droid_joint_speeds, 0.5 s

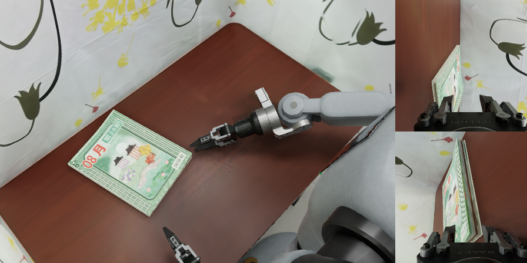R joints -65 52 -10 93 100 -23 -7, 429 -5 35, 49 81 -32, -1 -36 -93, 41. L joints 130 -72 -28 -115 -104 -5 29, 280 228 96, 98 -10 -17, 17 2 98, 41. Camera 58 346 953, 37 -36 -85, -70 -72 0

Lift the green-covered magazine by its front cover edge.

[0.14, 0.23, -0.07, -0.14, -0.04, 0.02, 0.10, 0.63, 0.00, 0.05, 0.03, 0.00, -0.04, -0.05, 0.01, 0.61]
